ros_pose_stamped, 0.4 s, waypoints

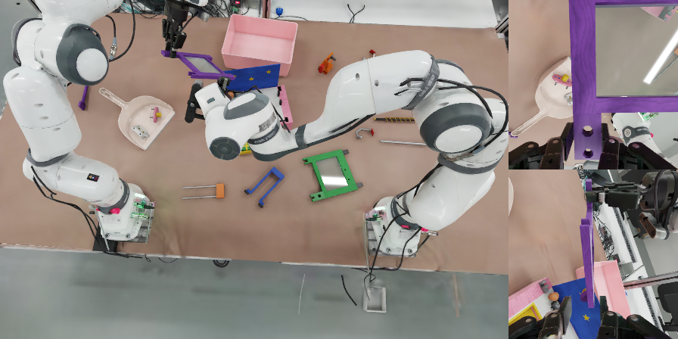R 323 146 342, 83 17 -52, 55 -29 78, 32. L 480 338 314, -54 29 -79, -73 -63 26, 30. Camera -207 10 1090, 32 1 -95, 5 -100 1
right_pose: {position: {x: 0.3233, y: 0.1461, z: 0.3417}, orientation: {x: 0.676, y: 0.552, z: 0.432, w: 0.226}}
right_gripper: {position: 0.0321}
left_pose: {position: {x: 0.4800, y: 0.3383, z: 0.3137}, orientation: {x: -0.843, y: 0.429, z: 0.324, w: 0.008}}
left_gripper: {position: 0.0304}

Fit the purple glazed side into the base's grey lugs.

right_pose: {position: {x: 0.3344, y: 0.1646, z: 0.3372}, orientation: {x: 0.669, y: 0.551, z: 0.442, w: 0.232}}
right_gripper: {position: 0.0317}
left_pose: {position: {x: 0.4794, y: 0.3384, z: 0.3143}, orientation: {x: -0.843, y: 0.429, z: 0.324, w: 0.008}}
left_gripper: {position: 0.0004}
